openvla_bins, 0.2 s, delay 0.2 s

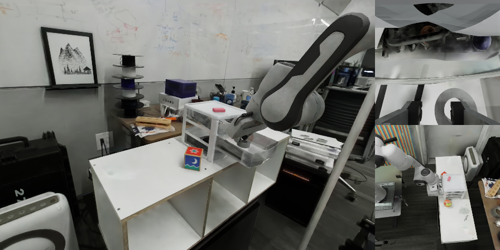R 197 47 664, -30 73 61, 80 -16 58, 29. Camera 668, 7 -93 -37

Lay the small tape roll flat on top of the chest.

128 130 129 128 128 128 101
